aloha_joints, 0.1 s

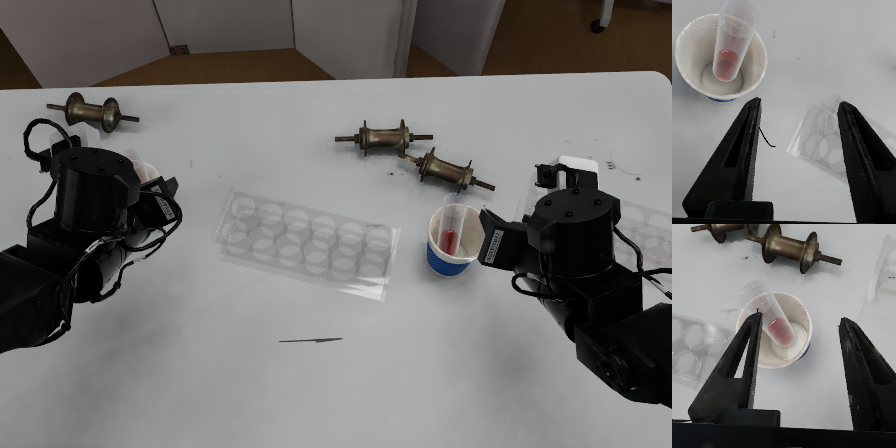R joints 21 95 -43 -12 -12 27, 364 -230 167, 78 8 -63, -9 -97 -23, 47. L joints -25 107 -61 -4 14 -38, 417 178 167, 76 -9 -64, 17 -93 33, 48. Camera 80 -22 755, 44 -2 -90, -4 -100 0
[-0.436, 1.868, -1.056, -0.073, 0.245, -0.662, 0.51, 0.362, 1.655, -0.746, -0.211, -0.204, 0.465, 0.50]

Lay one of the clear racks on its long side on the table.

[-0.682, 1.871, -1.013, -0.118, 0.445, -1.158, 0.51, 0.383, 1.624, -0.670, -0.271, -0.379, 0.800, 0.51]
